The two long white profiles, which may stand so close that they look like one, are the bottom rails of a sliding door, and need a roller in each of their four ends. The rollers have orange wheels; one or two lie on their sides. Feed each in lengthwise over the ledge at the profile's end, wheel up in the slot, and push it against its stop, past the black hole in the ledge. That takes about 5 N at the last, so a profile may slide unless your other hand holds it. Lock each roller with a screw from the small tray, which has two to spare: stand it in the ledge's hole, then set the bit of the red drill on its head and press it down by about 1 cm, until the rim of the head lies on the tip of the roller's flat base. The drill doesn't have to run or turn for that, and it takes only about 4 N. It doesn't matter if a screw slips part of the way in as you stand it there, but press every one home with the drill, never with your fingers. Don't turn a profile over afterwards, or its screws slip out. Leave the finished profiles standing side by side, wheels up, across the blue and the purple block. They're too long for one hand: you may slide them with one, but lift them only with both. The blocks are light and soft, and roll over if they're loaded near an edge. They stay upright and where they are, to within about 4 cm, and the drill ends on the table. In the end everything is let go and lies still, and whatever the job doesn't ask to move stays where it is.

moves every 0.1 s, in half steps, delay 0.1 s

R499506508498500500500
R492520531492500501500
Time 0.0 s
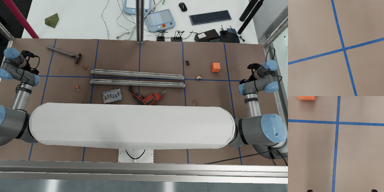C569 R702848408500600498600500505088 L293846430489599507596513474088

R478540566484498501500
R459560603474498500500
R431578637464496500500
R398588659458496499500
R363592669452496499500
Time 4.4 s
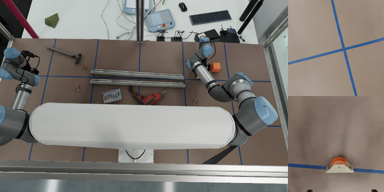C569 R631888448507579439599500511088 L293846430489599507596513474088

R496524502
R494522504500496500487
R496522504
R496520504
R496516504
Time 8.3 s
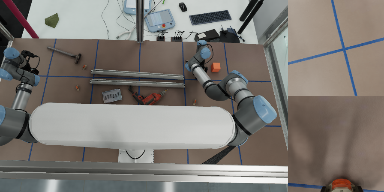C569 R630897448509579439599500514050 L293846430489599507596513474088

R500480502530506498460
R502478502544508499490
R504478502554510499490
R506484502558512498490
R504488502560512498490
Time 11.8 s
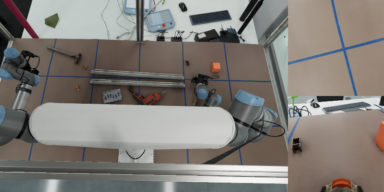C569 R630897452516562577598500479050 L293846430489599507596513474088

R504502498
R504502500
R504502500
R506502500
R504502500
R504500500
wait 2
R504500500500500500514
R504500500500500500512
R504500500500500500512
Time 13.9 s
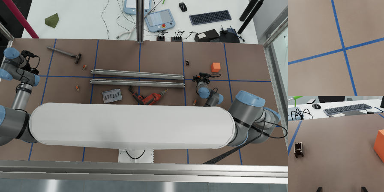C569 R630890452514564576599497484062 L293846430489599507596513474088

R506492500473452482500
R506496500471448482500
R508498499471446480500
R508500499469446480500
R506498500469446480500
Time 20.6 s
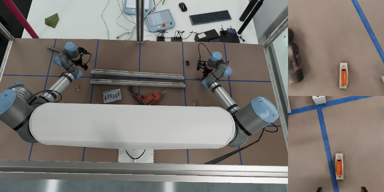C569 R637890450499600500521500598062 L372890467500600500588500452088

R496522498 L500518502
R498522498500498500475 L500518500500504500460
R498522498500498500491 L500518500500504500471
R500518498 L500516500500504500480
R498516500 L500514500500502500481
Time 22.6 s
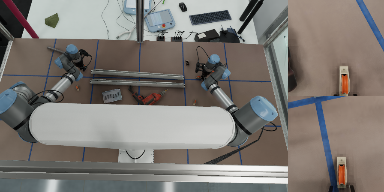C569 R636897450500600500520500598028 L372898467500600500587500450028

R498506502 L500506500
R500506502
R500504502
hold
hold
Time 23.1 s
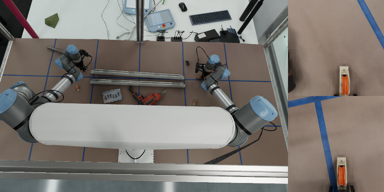C569 R636898450500600500520500598028 L372899467500600500587500450028

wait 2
R500500500500500500472 L500498500500500500472
R500498500500500500472 L500498500500500500472
R500498500500500500472 L500498500500500500472
hold
R500498500500500500481 L500498500500500500487
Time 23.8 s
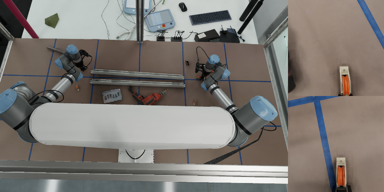C569 R636898450500600500520500598016 L372899467500600500587500450014

R500498500500500500487 L500498500500500500487
R500498500500500500487 L498500500500500500487
R500498500500500500487
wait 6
L498500500
hold
R492492499 L502488500500510500490
R486482499 L506476498500520500490
R482478499500498500490 L508472495500524500490
R478472497 L510464495500530500490
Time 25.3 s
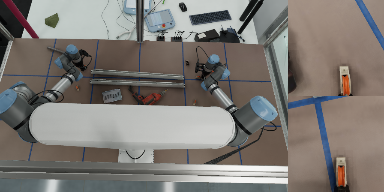C569 R636897450500600500520500598013 L372898467500600500585500447013

R474468498500496500490 L510460493500534500490
R476470498 L510464493500532500490
R474468498 L512464493500536500490
R472468498500496500490 L512466493500540500490
R474472498 L512470493500538500490
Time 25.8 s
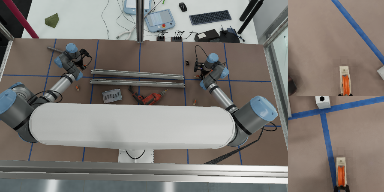C569 R632893449500600500518500598013 L373892466500600500575500434013

R468474498500496500490 L512474493500540500490
R464474498500494500490 L512478493500542500490
R466478498 L512482493500538500490
R460482499500494500490 L512486493500540500490
R456486499500494500490 L511490491500542500490
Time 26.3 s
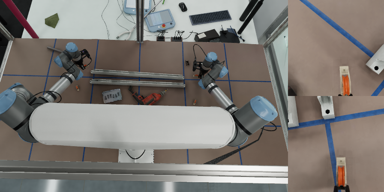C569 R628889449500600500516500599013 L375889466500600500559500420013

R458490499500494500490 L512494493500538500490
R456494499500494500490 L511496491500540500490
R456496499500492500490 L513498491500542500490
R458498499500494500490 L513500491500540500490
R458500499500494500490 L513502491500538500490
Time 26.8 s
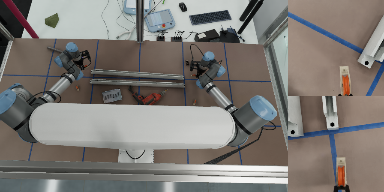C569 R623887449500600500513500599013 L376887465500600500542500409013

R458500499500494500490 L511502491500536500490
R460500499 L511502491498534500490
R464500498 L512502493498532500490
R466502498500494500490 L512504493498528500490
R470502498 L512504493500526500490
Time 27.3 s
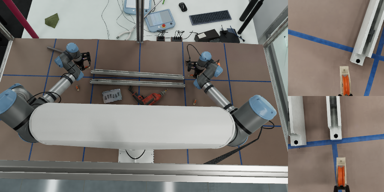C569 R617887449500600500511500599013 L377887464500600500524500403013

R472504498 L514504493500524500490
R474504498 L514504495500522500490
R476504498 L512504495500520500490
R478504499500496500490 L510504495500518500490
R480502499 L508504495500516500490
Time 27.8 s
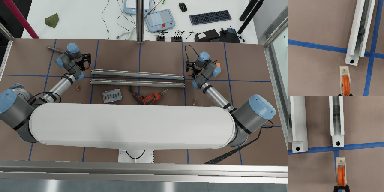C569 R614888449500600500509500600013 L378888463500600500513500401013

R482504499 L508504495500514500490
R484504499 L508506495500514500490
R486506499 L508506495500512500490
R486506499 L508506495500512500490
R488506499 L508506495500510500490
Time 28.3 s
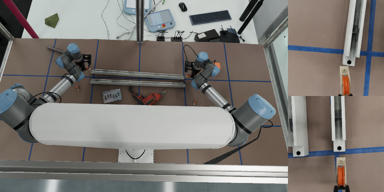C569 R612888448500600500508500600013 L378888463500600500505500400013

R488506499 L506506496500510500490
R488506499 L506506496500510500490
R488506501 L506506496500510500490
R488506501500498500490 L506508498500508500490
R488506501 L506508498500508500490
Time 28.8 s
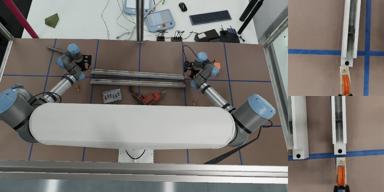C569 R611889448500600500508500600013 L379889463500600500500500400013

R488506499 L506508498500508500490
R488506499 L506508498500508500490
R490506499 L506506496500510500490
R490506499 L506506496500508500490
R492504501 L506504498500506500490
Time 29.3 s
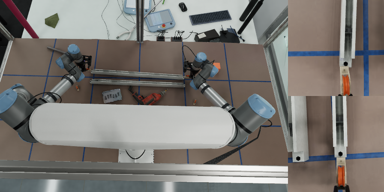C569 R609889448500600500507500600013 L379890463500600500496500400013

R494504500 L506504498
R494502500 L504504498
R494502500 L504504498
R496502500 L504504498
R496502500 L504502498
R496502498 L504502498
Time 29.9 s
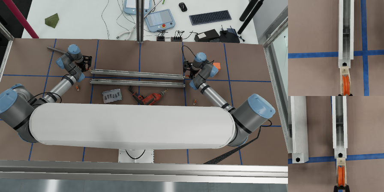C569 R609890448500600500507500600013 L379890462500600500494500400013

R496502498
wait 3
R496504500 L502502502500504500490
R494508502 L504506502500508500490
R490510503 L508510503500508500490
R488512503 L512512503500510500490
R486510501 L518510503500506500490
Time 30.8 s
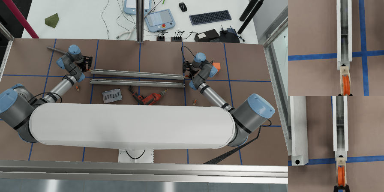C569 R608891448500600500507500600013 L380891462500600500492500400013

R482508501 L520506501
R480504501 L524504500
R480504501 L526502500
R476502502 L530500500
R472502502 L534500498
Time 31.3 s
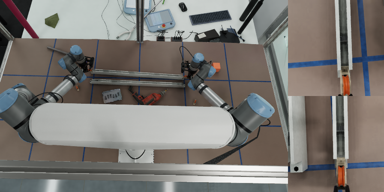C569 R605891449500600500507500600013 L383892462500600500490500401013

R470502502 L538500498
R466500502 L540500497
R466500502 L540500499
R466500502 L536498500
R468500502 L534498500
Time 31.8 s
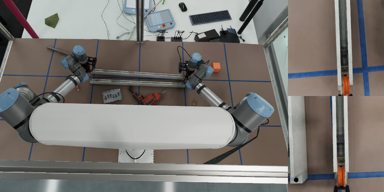C569 R600892449500600500507500600013 L388892462500600500490500401013

R470500502 L530498498
R476500502 L532498496
R484500499 L534498492
R498500496 L535498488
R509500491 L537498484
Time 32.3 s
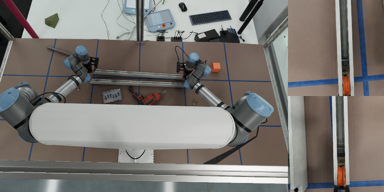C569 R596892449500600500507500600013 L393892461500600500490500400013

R519500489 L539498481
R529500486500498500490 L539498481
R533500486 L539498481
R535498488 L541498479
R535498488 L541498479
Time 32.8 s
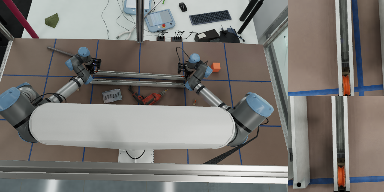C569 R599892447500600500507500600013 L397892459499600500490500400013

R535496488 L541498479
R535496488 L541498479
R535496488 L541500479500498500490
R535496488 L541498479
R535496488500498502490 L541498479
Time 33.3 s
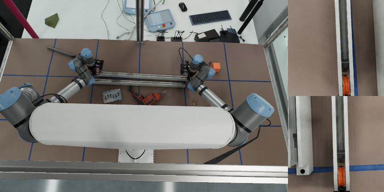C569 R605892445500600500506500600013 L403892456499600500490500400013

R535498488 L541498479
R533498488 L539498479
R525498490 L533498484
R525496490 L531498486
R523496490 L529498486
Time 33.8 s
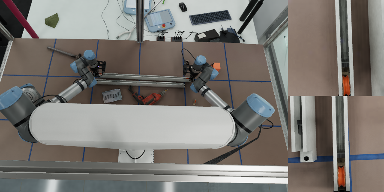C569 R610892443500600500505500600013 L408892452499600500491500400013

R523496490 L527498486
R522496493 L527498486
R522498493500498500490 L527498488
R520498495 L525498488
R518498495 L523498490
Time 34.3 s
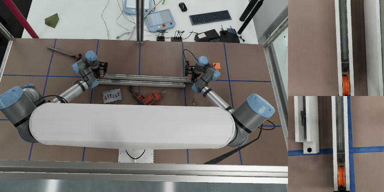C569 R613892442500600500505500600013 L411892451499600500491500400013

R518498495 L521498491
R516496495 L521498491500498498490
R514496495 L520498493
R514496495 L520498493
R512498495 L518498493
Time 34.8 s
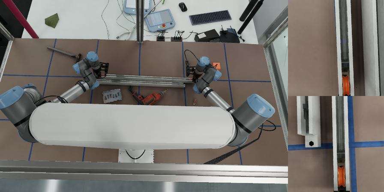C569 R615892441500600500505500600013 L413892449499600500492500400013

R512498497 L516498493
R508498497 L514498495
R508498497 L514498495
R508496497 L514498495
R508496497 L514498495
